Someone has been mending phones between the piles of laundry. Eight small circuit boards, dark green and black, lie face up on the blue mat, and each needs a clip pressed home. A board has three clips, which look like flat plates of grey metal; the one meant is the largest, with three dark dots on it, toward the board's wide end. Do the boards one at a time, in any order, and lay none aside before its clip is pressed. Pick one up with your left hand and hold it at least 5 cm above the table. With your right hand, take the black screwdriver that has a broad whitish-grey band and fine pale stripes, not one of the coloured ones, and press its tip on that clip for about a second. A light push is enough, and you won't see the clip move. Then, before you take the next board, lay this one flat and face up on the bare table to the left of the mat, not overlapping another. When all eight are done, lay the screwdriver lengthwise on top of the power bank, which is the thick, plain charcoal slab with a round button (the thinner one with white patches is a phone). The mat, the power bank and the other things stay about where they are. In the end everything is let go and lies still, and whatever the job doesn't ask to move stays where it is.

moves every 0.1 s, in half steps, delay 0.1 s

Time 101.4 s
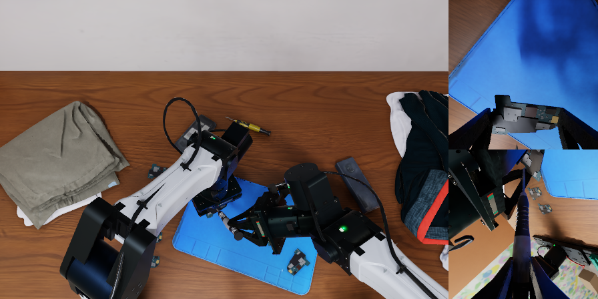C562 R504666296418556510538567437015 L496692317498600499589503546058

R489504506
R491500502
R492496498
R492496498
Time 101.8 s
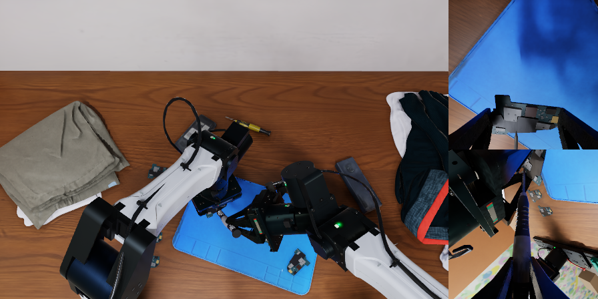C562 R504667297418557510539567437015 L496692317498600499589503546058

R494496499
R494496499
R494498497
R496500497
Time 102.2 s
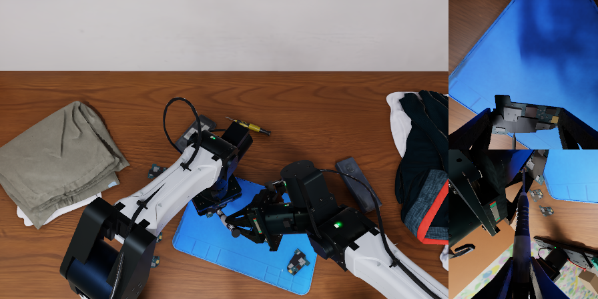C562 R503666297418556510539568437015 L496692317498600499589503546058

hold
hold
hold
R500510500
R498520502
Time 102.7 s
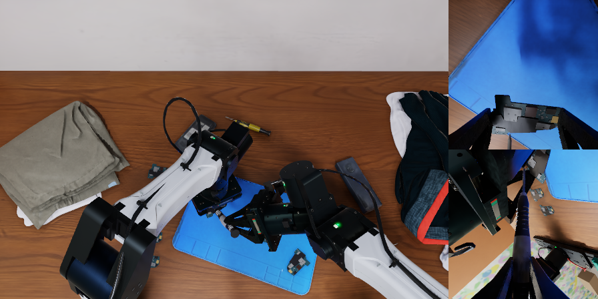C562 R503666297418556510539568438015 L496692317498600499589503546058

R500528498
R503536493
R509542485495498495490
R512542482495498495490
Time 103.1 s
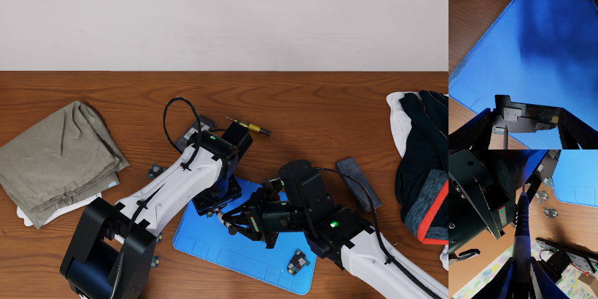C562 R502667299417554511538570440015 L496692317498600499589503546058

R509534483495500495490
R509528485
R506522489
R508520489
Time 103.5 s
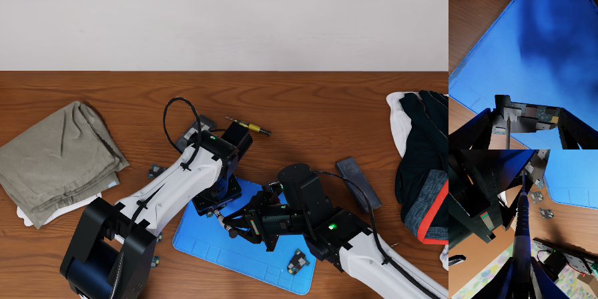C562 R502669298417555511538570439015 L496692317498600499589503546058

R508520489
R508520489
R506514491
R506514491
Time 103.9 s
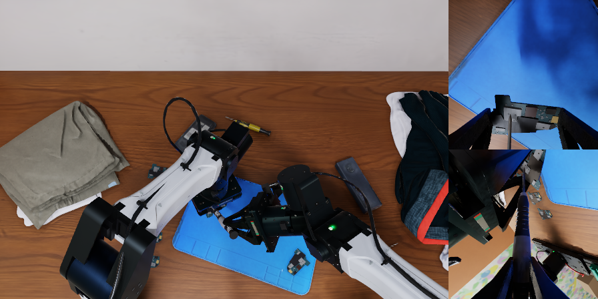C562 R502670298417555511538569439015 L496692317497600499589503546058

R505512493
R505512493
R503510494
R503510496
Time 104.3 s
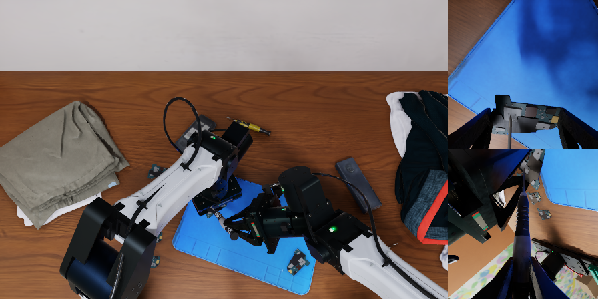C562 R503670297417555511539570440015 L496692317498600499589503546058

R505484493
R506458489
R523452474 L469500500500504500490
R537454466503504505490 L438502502500510500490
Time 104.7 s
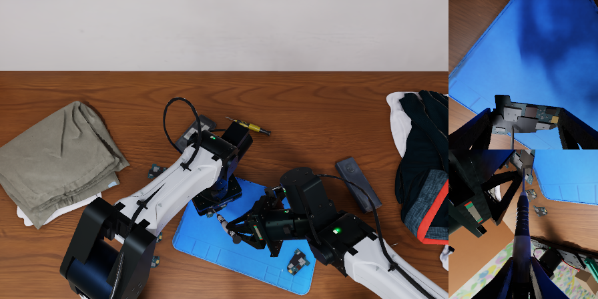C562 R505669294419558509541566437015 L496692317498600499589502545058

R548454460509504508490 L412502502500514500490
R533458476511504508490 L429504490498514502490
R538462513511512508490 L431510487496518501490
R545470539511520508490 L425514486496520501490
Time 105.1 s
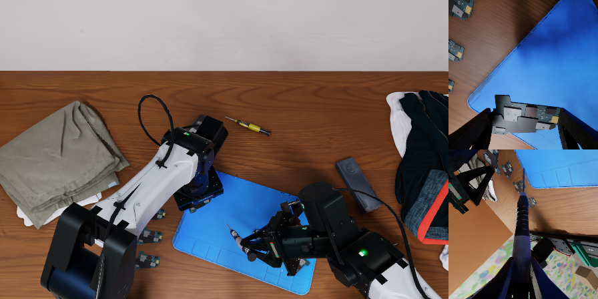C562 R512667286420559510540564435015 L485691319499600501591500542058

R557472552511526506490 L407516486495520503490
R538470536511516506490 L434512485496516501490
R537468540511516506490 L436514486496518501490
R546470549511522506490 L430518485496520501490
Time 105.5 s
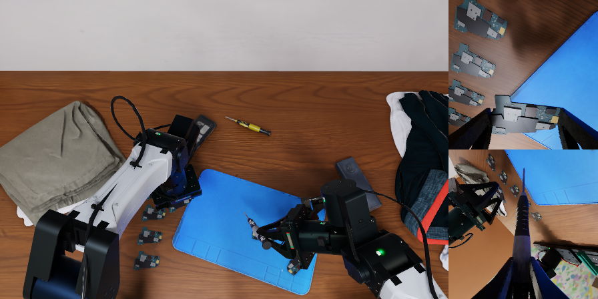C562 R520667292422560521530564429015 L474692320499600500593501536058

R556468560513526507490 L413520485496522501490
R561468556513528507490 L409522485496524501490
R563468555513528505490 L412524483496526501490
R564468551513528505490 L416526482496528501490
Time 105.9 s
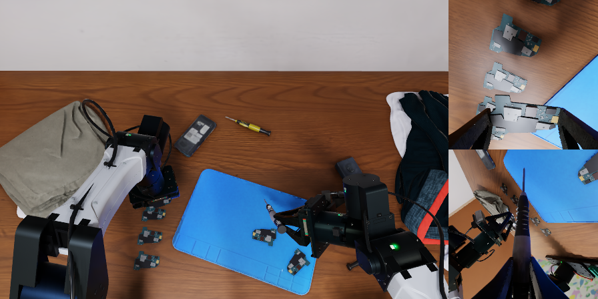C562 R529667300427560534518564425015 L460694321499600501595500530058

R568462548513528505490 L418530482496530501490
R573458546514530503490 L418534482494532501490
R571454542514528503490 L422536481494530501490
R574448541514528503490 L433548479492534500490
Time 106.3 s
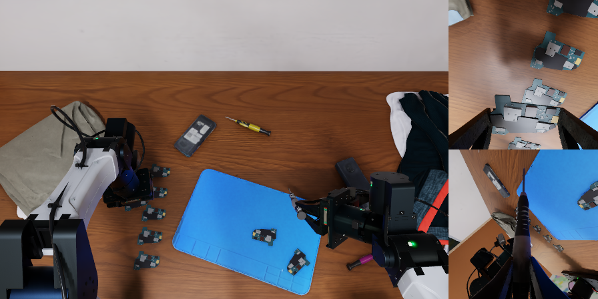C562 R541667307435560546503563423015 L446696322500600503598500520058

R576440541516528501490 L444560475490536500490
R572434540518526499490 L455566471486536499490
R551436534520516500490 L471556470486528499490
R544440527520514500490 L489546471488520498490
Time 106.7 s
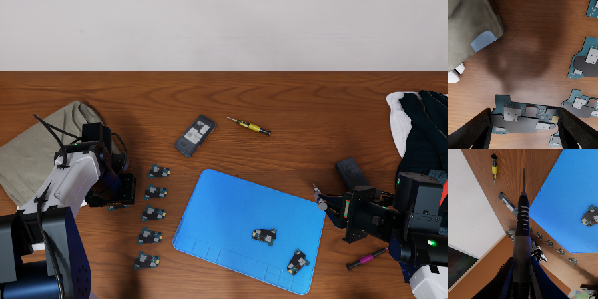C562 R553666311444561556490562422015 L437702322499600504600501505058

R542442524519512497490 L499540473488512498490
R541440522519512497490 L501540472488506498490
R536438523519510497490 L501540472488502498490
R531442520519508497490 L501536472488500498490
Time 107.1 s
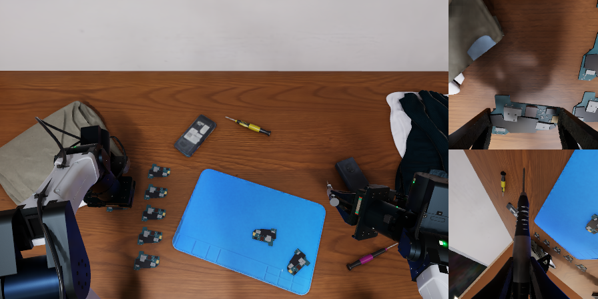C562 R559665312449561560483562423015 L436704323499600504600501498058

R529442520519506497490 L501534472488500498490
R525444519519506497490 L501534472488498498490
R525444519521504496490 L501534472488498498490
R525444519519504496490 L501534472488498498490
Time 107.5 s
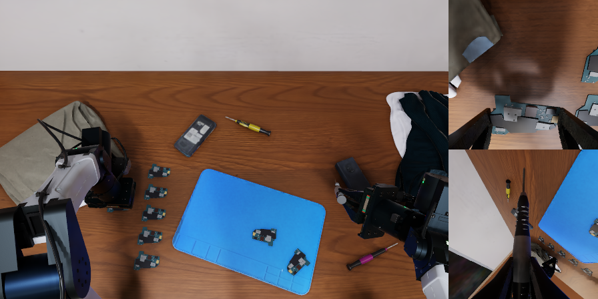C562 R562664313452561563479562424015 L436706323499600504600501498058

R523444519519504496490 L503532472488498498490
R517444519519502496490 L504530470488498498490
R513448517519500496490 L504528470488498498490
R511448516519500496490 L503528472490498498490
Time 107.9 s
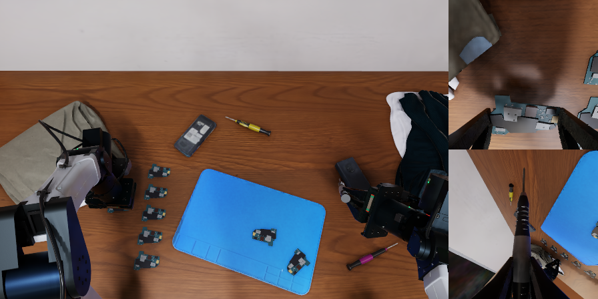C562 R564663313454561564477562425015 L436706323499600503600501498058

R511448516519500496490 L503526472491498496490
R509448516519498496490 L503526472489498496490
R509448516519498496490 L502520478491498496490
R506456513517498497490 L501512486494500497490
